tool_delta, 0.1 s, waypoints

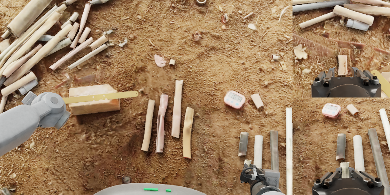R 347 1171 155, 6 86 51, 99 -1 -11, 14. L -358 1177 329, -29 94 19, 55 0 84, 39. Camera 1239, 0 95 32, 100 0 0

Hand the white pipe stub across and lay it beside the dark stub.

R499498501501500501486 L501499501500500500501
